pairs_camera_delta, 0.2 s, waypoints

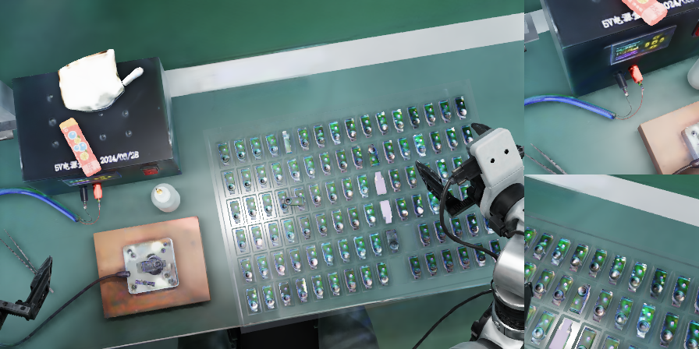R 236 -34 953, -47 -59 65, 84 -52 13, 82. L -290 96 872, 21 -68 70, 97 21 -8, 82. Camera 1101, 0 -15 -99

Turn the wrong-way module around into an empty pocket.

R: position x=-37 y=-48 z=+14 rotation rx=-1.9 ry=+0.4 rz=+2.1 grip=-4
